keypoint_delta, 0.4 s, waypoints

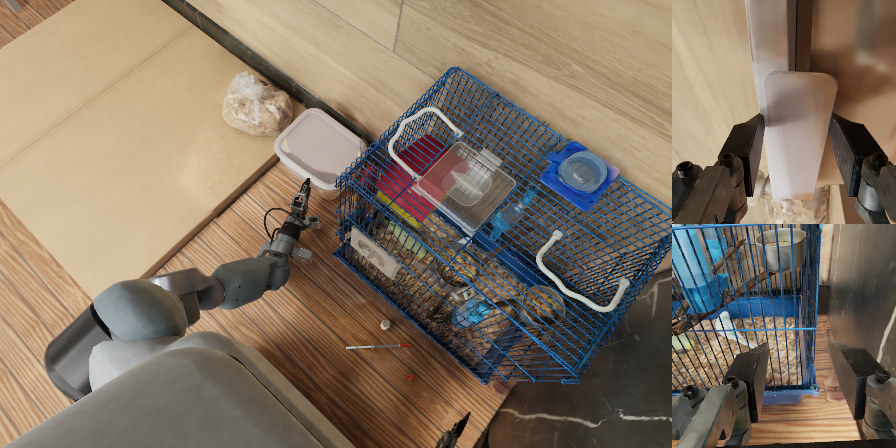R 265 837 -79, 60 42 68, 75 0 -66, 41. L -82 1089 561, 31 -1 95, 1 100 1, 40. Camera 1197, 0 93 36, 100 0 0

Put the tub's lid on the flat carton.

R500500500504500497497500503 L461448465498463501498542502
